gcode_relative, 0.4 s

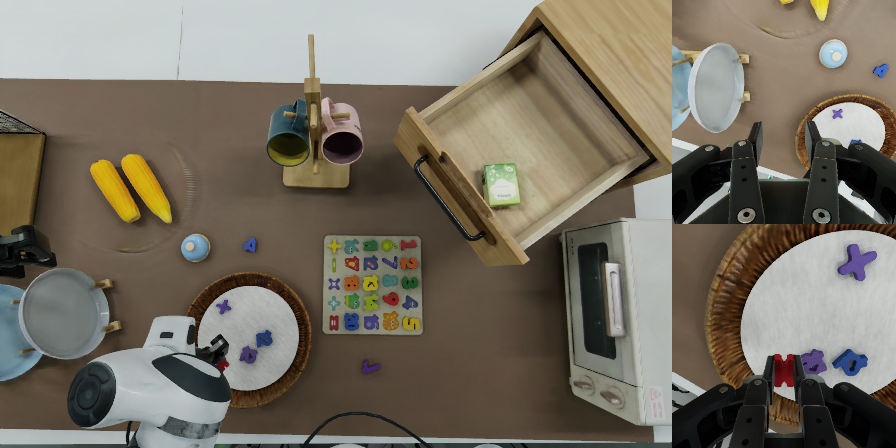R 312 229 81, -11 -11 -99, 71 -71 0, 19. L 497 408 352, -10 0 -99, 35 -94 -4, 40. Camera 481 -15 859, 15 0 -99, 1 -100 0

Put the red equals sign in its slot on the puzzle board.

T1 G91 G1 X32.3 Y-99.8 Z-8.4 A0.0 B0.0 C-21.5 S0.5
T2 G91 G1 X0.0 Y0.0 Z0.0 A0.0 B0.0 C0.0 S40.3
